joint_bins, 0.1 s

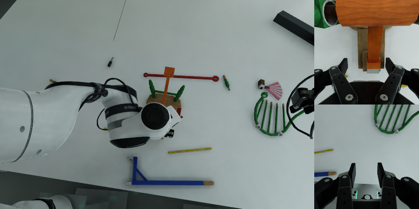R joints 17 -30 -12 -130 -7 102 6, 408 -383 310, 0 0 -100, 6 -100 0, 39. L joints -7 8 -43 -138 28 149 -66, 363 38 32, 18 1 -98, -6 -100 -2, 77. Camera 140 8 756, 45 5 -89, 14 -99 1

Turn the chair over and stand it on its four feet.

128 128 128 128 128 128 128 116 127 129 129 128 130 129 126 222
